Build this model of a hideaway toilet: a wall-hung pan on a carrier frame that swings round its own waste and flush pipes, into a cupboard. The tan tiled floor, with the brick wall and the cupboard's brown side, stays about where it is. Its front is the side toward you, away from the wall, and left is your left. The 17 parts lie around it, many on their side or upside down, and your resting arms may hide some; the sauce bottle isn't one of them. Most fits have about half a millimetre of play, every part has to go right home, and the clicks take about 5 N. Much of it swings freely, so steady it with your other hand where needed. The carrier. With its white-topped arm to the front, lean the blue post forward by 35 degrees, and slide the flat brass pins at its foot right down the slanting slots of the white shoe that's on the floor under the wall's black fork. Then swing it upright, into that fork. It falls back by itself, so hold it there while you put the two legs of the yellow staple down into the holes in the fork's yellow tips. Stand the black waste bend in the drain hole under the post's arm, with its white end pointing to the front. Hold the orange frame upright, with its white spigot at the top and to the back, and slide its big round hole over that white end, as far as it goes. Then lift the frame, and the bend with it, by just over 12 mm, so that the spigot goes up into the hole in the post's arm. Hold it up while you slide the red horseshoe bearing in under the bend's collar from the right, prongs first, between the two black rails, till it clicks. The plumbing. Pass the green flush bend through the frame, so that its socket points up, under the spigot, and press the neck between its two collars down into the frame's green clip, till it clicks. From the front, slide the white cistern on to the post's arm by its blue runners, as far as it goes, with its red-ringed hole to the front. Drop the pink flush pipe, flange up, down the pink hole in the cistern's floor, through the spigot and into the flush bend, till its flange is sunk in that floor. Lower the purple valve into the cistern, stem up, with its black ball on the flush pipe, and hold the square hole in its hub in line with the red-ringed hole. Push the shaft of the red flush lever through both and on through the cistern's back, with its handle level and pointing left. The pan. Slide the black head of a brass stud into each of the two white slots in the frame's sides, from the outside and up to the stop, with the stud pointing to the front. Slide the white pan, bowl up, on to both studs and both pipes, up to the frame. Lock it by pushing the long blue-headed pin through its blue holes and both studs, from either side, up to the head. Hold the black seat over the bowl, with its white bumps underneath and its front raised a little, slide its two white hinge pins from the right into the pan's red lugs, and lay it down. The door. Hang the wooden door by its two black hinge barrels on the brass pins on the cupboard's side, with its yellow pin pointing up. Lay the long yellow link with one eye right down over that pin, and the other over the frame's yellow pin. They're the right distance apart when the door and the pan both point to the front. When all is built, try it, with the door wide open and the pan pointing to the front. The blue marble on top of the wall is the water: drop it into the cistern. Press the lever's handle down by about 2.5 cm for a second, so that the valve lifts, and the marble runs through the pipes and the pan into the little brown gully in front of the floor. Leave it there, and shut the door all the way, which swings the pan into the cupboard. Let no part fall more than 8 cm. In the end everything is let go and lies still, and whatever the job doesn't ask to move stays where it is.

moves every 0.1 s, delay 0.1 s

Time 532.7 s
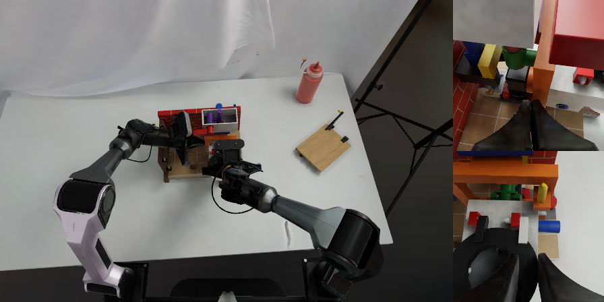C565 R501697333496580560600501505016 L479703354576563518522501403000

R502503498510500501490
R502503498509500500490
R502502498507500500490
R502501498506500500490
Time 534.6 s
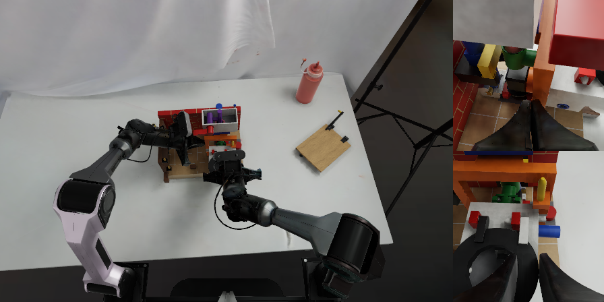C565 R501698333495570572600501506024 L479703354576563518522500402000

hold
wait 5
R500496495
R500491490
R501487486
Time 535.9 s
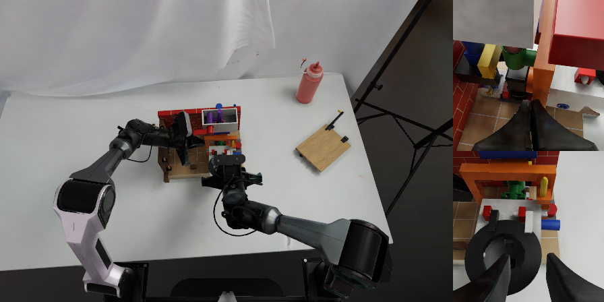C565 R501694328494569572600502506031 L479703354576563518522500402000

R502499499
hold
R502499499
hold
hold
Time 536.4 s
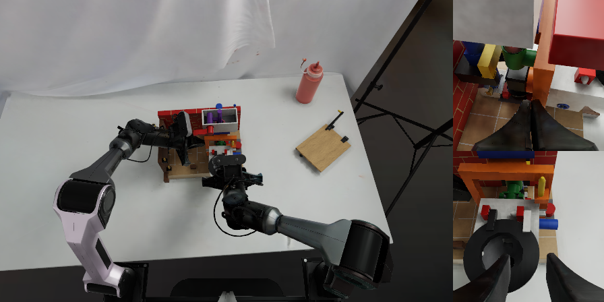C565 R501693327495570572600501506031 L479703354576563518522500402000

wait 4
L501500499
L501500498
L501500498
L501499498
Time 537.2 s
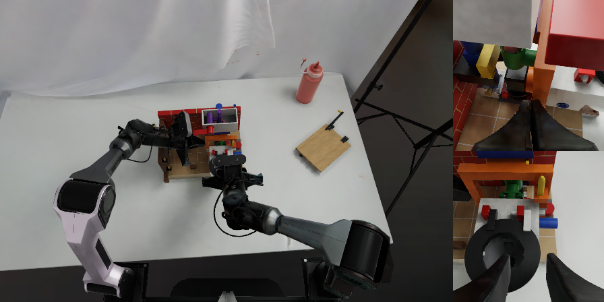C565 R501693327495570572600501506031 L480703353576563517522500402000

hold
hold
L499498501
L499498501
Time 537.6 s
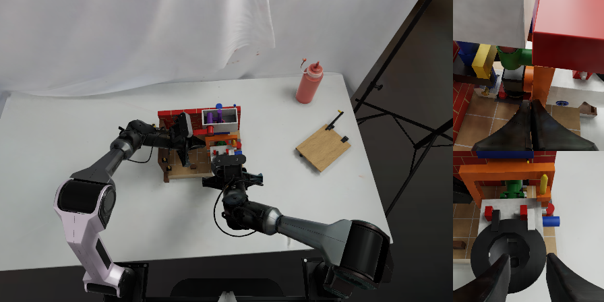C565 R501693327495570572600501506031 L480703353576563517522500402000

L499498501
L499498501
L499499501
L499499502
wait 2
R508499508501498494500 L490495498498498499500
R516499515502495487500 L481489494496496499500
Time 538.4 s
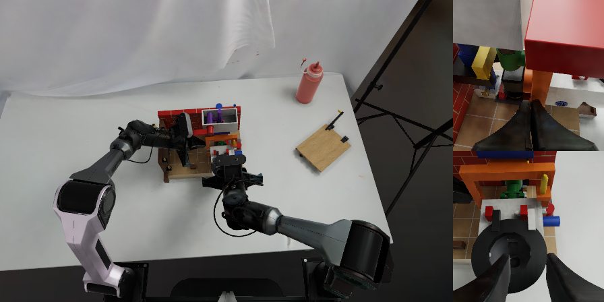C565 R501693327495570572600500506031 L480703353576563517522500402000

R523497520502494481500 L475485487491492497540
R527496522502493478500 L472485482486489495540
R528495523501493477500 L476489479483487494540
R528496522500493477500 L481491478481487494530
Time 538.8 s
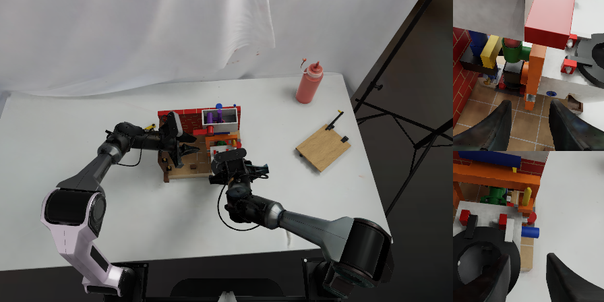C565 R508692332503569572597481514031 L473697349577561519531492405038

R528496521500493477500 L486493478481486494516
R528497520499493477500 L489493478481486493505
R529497520498493477500 L490494479481486492500
R529497520497494476500 L490494479481486492500
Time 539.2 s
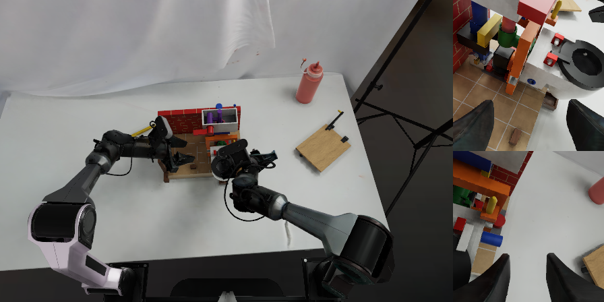C565 R517690338513567573588459522031 L469695342577560520544473414060

R530498519496494476500 L491494479481485492500
R530498517496494476500 L491494479482485492500
R531498516495494477500 L491495480482485492500
R530498516495494477500 L491495481482486492500
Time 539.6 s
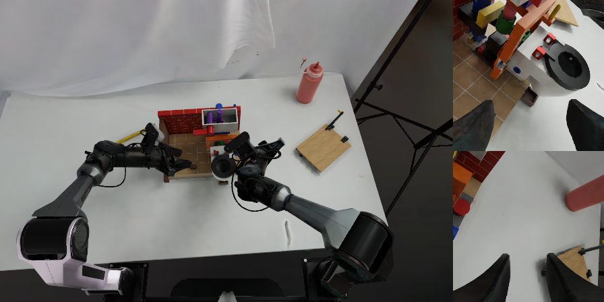C565 R527689343525566571573439531031 L466692335578558522554454429060

R531497515494494478500 L491496482481486491500
R531497515493494478500 L491497483481486491500
R531498514492495478500 L490499485482485491500
R531498514492495478500 L489499487483484492500
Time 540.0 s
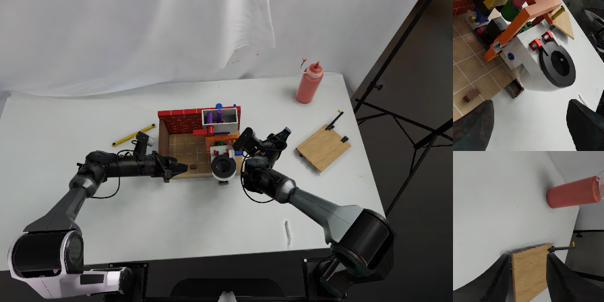C565 R536687347535563569554426540031 L464691330579555525559438449060

R530501515491495478500 L489500490483484492500
R529504517490494478500 L488500491483484492500
R529508520489494479500 L487501493484484491500
R529511522488494480500 L487502493484484491500
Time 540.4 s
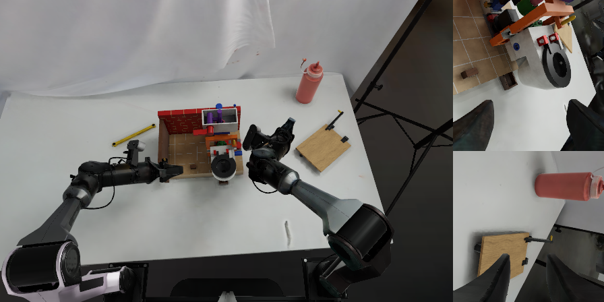C565 R545687351545561565533421551031 L460691326579554530561426472060

R530513523488494480500 L487502493485484491500
R530514523488493481500 L488502493484484491500
R529515522487493481500 L488502493485483491500
R529515522486493482500 L488502493485483491500
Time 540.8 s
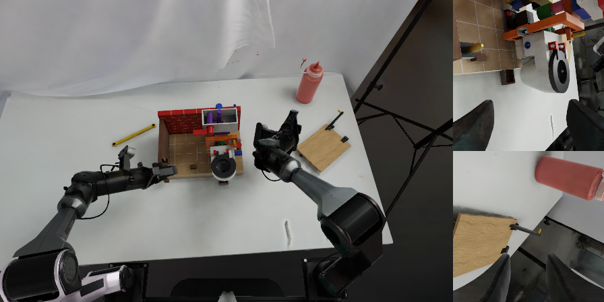C565 R555690358554559560511424564031 L456691324578552536557418495060

R529516521486493483500 L487503494485483490500
R530517521485492484500 L486504495485483491500
R531518520485492484500 L486504495486483491500
R531518520485492485500 L486504495486483491500
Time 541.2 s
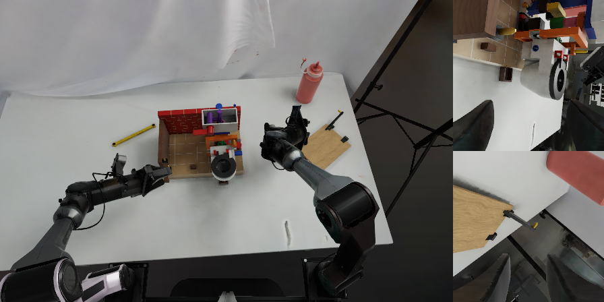C565 R565695363561557555492435576031 L453692321575550542547414518060

R530518520484491486500 L485505495486482490500
R528518520484489486500 L485505495486482490500
R526519520484487487500 L486506495486482490500
R525519521484487488500 L486506495487482490500
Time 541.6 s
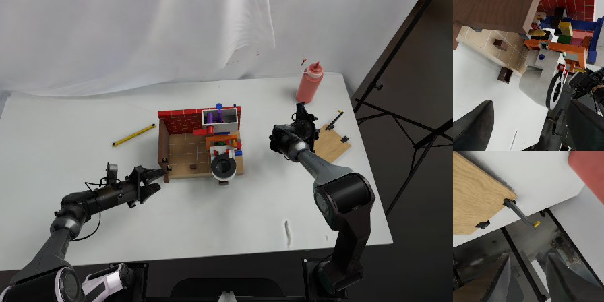C565 R575700369565556551475452584031 L449693319572549550532414538060

R524519521484486489500 L486506495487482490500
R524519520484486489500 L487506494487482490500
R525520519484485489500 L487506494487482489500
R525521518484485489500 L487506494487482489500
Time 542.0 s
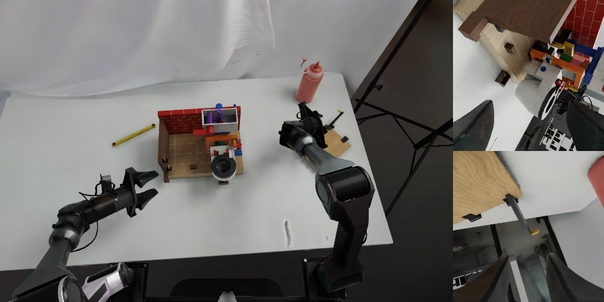C565 R583706375565557550456475586031 L445695317566549558512418556060

R524520517486487491500 L491505496491488492500
R521518514488489492500 L495503498495494496500
R518516512491491494500 L497502500498497498500
R513513510493493496500 L498501500
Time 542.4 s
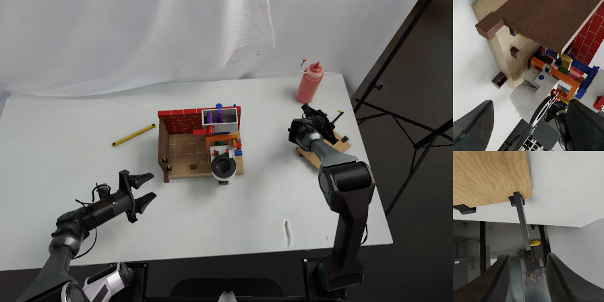C565 R590711379564558550443491582031 L443695316563549560501421562060

R511511509495495497500 L498502500
R509510508496496498500 L498502500
R509510507497497498500 L498502500
R509511506497497499500 L499501500
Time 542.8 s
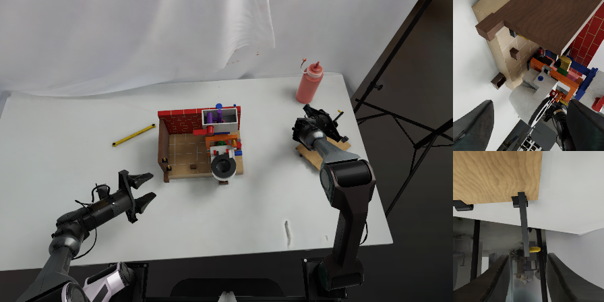C565 R592713381563559550440496580031 L443695316563548561500422562060

R508511506498497499500
R508510506498497499500
R507509506498498499500
R505507505
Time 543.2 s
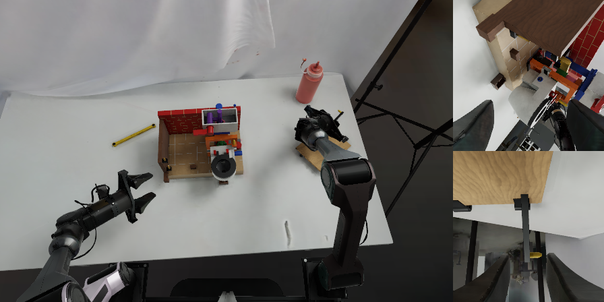C565 R594714382563559551438499578031 L443695316562548561499422562060

R504506503
R503505502
R503505502
R503505502
R502506502
R502504502
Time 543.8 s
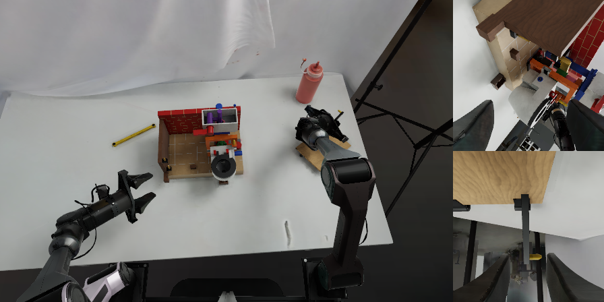C565 R595715383563559550438500578031 L443695316562548561499422562060

R501503501
hold
hold
hold
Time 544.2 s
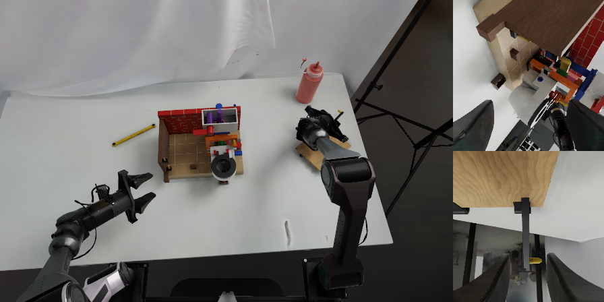C565 R595716383562560551437500578031 L443695316562548561499422562060

hold
R506505504
R511509507
R514511508501500499500
R510508506
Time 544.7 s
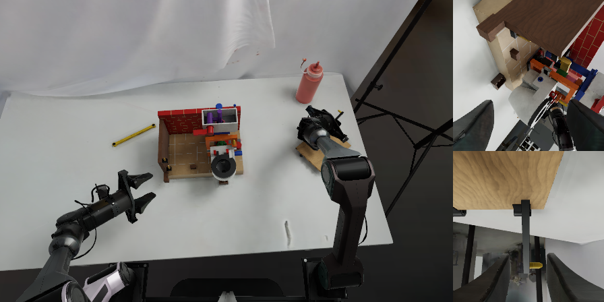C565 R597718385563559550437500578031 L443696316562548561499422562060

R508506506
R506505506
R506504506
R504503503
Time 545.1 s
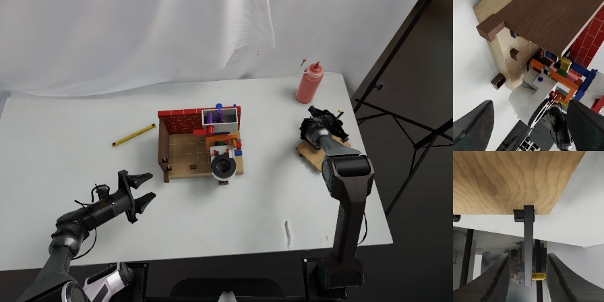C565 R600721387563559551437501577031 L443696316562548561499422562060

R504503503
R504503504
R505504505
R505504504
